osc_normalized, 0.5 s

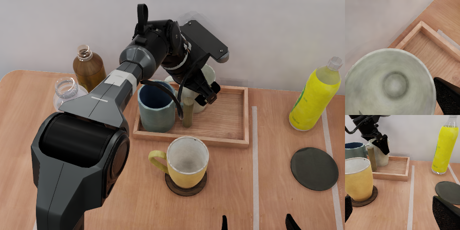R 175 -123 131, 93 14 -34, 15 -99 1, 100. L 487 6 86, 31 -31 -90, -70 -71 1, 99. Camera 2 -6 703, 54 8 -84, 14 -99 0

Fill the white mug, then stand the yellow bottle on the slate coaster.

[0.141, -0.089, 0.098, -0.032, 0.026, -0.113, -1.00, -0.152, 0.126, 0.250, -0.064, -0.065, 0.145, -1.00]
